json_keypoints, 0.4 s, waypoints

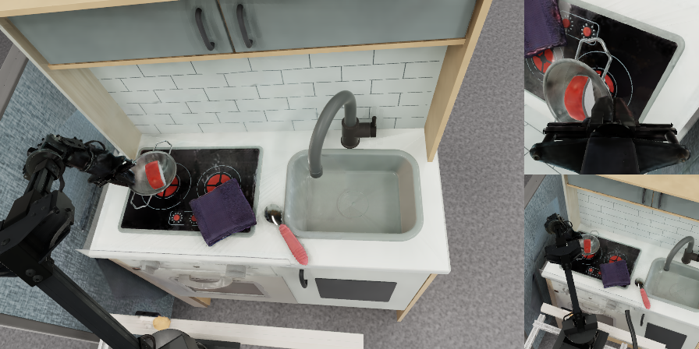R 310 168 132, 12 -36 -92, -33 86 -38, 6. Camera 8 -251 764, 44 22 -87, 13 -97 -19
{"arm": {"points": [295.4, 211.9, 242.9, 314.0, 157.2, 136.9, 305.6, 179.4, 127.1]}}

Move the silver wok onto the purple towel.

{"arm": {"points": [261.8, 125.3, 247.4, 280.5, 74.8, 139.8, 273.9, 92.2, 132.3]}}
